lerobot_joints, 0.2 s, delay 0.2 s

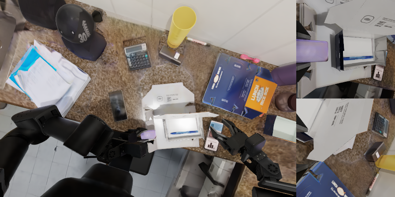R joints 65 -61 -49 -125 -41 29 41, 322 -383 152, 46 51 -73, 73 -68 -2, 56. L joints -19 29 -64 -142 71 73 47, 172 -87 106, 26 -61 -75, -92 -39 0, 41. Camera 337 -51 724, 1 0 -100, 29 -96 0
{"right_j1.pos": 65.0, "right_j2.pos": -60.8, "right_j3.pos": -49.1, "right_j4.pos": -125.4, "right_j5.pos": -41.5, "right_j6.pos": 29.1, "right_j7.pos": 40.9, "right_grip.pos": 52, "left_j1.pos": -18.8, "left_j2.pos": 28.7, "left_j3.pos": -63.9, "left_j4.pos": -141.8, "left_j5.pos": 70.7, "left_j6.pos": 73.4, "left_j7.pos": 47.2, "left_grip.pos": 38}

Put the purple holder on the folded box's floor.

{"right_j1.pos": 65.0, "right_j2.pos": -60.8, "right_j3.pos": -49.1, "right_j4.pos": -125.4, "right_j5.pos": -41.5, "right_j6.pos": 29.1, "right_j7.pos": 40.9, "right_grip.pos": 52, "left_j1.pos": -22.8, "left_j2.pos": 17.8, "left_j3.pos": -66.6, "left_j4.pos": -132.0, "left_j5.pos": 72.6, "left_j6.pos": 73.8, "left_j7.pos": 50.5, "left_grip.pos": 26}
